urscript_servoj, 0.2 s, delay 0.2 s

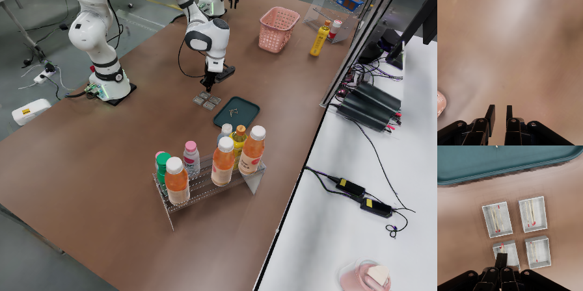R joints 24 16 3 -135 2 144 38, 420 -297 58, -12 -1 -99, -22 -98 3, 1. L joints -58 -9 4 -129 0 125 2, 320 124 292, 4 -7 -100, -80 -60 1, 18. Camera 888 -1139 884, -24 54 -81, 87 49 6
servoj([0.4163, 0.2854, 0.0514, -2.3599, 0.0382, 2.5213, 0.6680]) # right
rq_move(253) # right
servoj([-1.0107, -0.1581, 0.0774, -2.2590, 0.0014, 2.1755, 0.0323]) # left
rq_move(202) # left

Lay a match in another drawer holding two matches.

servoj([0.4013, 0.2802, 0.0803, -2.4489, 0.0524, 2.6120, 0.5586]) # right
rq_move(255) # right
rq_move(203) # left
